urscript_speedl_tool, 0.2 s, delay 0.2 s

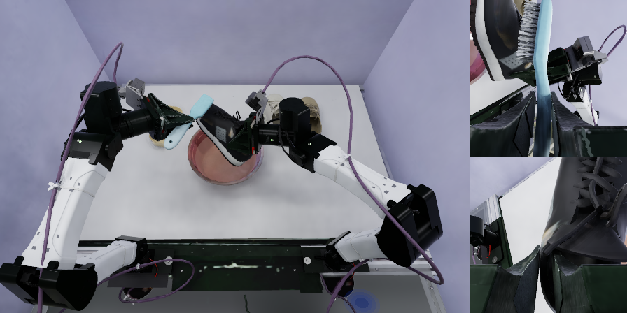R -9 599 396, -94 23 25, 33 43 84, 11. L -120 499 397, 75 31 59, 33 -94 7, 16. Camera 849, 0 86 50, 100 0 0

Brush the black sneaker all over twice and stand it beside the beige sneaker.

speedl(in_tool([-0.001, 0.034, -0.002, 0.00, 0.01, -0.93]), a=5) # right
rq_move(255) # right
speedl(in_tool([0.096, 0.089, 0.110, -0.05, -0.08, 0.06]), a=5) # left
rq_move(255) # left
